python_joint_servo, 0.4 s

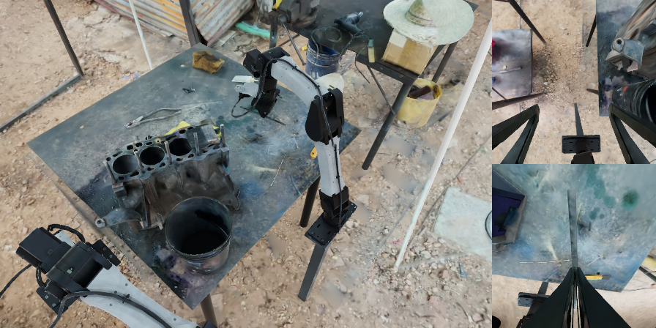R joints -12 113 118 -88 1 -28, 381 -394 201, 11 -4 -99, 28 -96 7, 6. L joints 12 78 99 -84 6 10, 281 352 308, 47 0 -88, 0 -100 0, 98. Camera -174 332 1052, 41 -47 -78, -75 -66 0
right.servo_j([-0.213, 1.973, 2.054, -1.537, 0.013, -0.496])
right.gripper.move(0.006)
left.servo_j([0.209, 1.358, 1.731, -1.460, 0.105, 0.181])
left.gripper.move(0.098)

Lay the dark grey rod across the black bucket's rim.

right.servo_j([0.031, 1.681, 2.056, -1.606, -0.005, -0.099])
right.gripper.move(0.000)
